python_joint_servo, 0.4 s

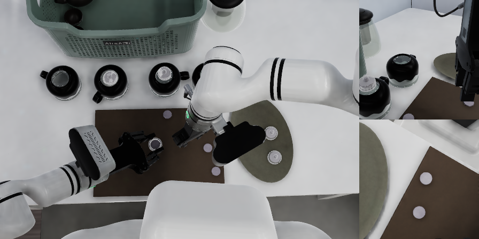R joints 74 104 -151 -73 -101 -66 46, 261 -10 89, -7 12 -99, -48 87 14, 27. L joints -10 -82 160 89 153 -10 -185, 252 70 77, 40 -72 -57, -87 -49 0, 23. Camera 71 21 1014, 24 -1 -97, -4 -100 0
right.servo_j([1.293, 1.807, -2.627, -1.271, -1.764, -1.145, 0.800])
right.gripper.move(0.027)
left.servo_j([-0.181, -1.436, 2.788, 1.558, 2.668, -0.174, -3.225])
left.gripper.move(0.023)

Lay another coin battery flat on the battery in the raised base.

right.servo_j([1.234, 1.867, -2.744, -1.288, -1.935, -1.123, 0.921])
right.gripper.move(0.033)
left.gripper.move(0.017)
